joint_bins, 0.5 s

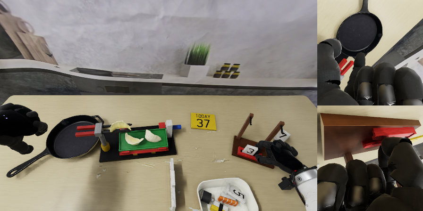R joints -94 -66 102 -67 -51 -31 -7, 475 -360 41, 31 74 -60, -92 38 0, 0, tips -21 -160 178, -12 -156 173, -26 -129 97, -21 -133 86, 2 -125 79. L joints 95 -59 -104 -127 68 -35 -62, 413 332 222, 0 8 -100, 100 0 0, 33, tips -39 128 201, -18 166 196, -20 121 110, -9 124 99, -1 121 84. Camera 163 -12 615, 70 1 -72, 0 -100 -1

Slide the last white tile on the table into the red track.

127 131 131 131 130 123 128 0 128 128 128 128 128 128 128 128 128 128 128 128 128 128 128 128 128 128 128 128 128 128 86 128 128 128 128 128 128 128 128 128 128 128 128 128 128 128
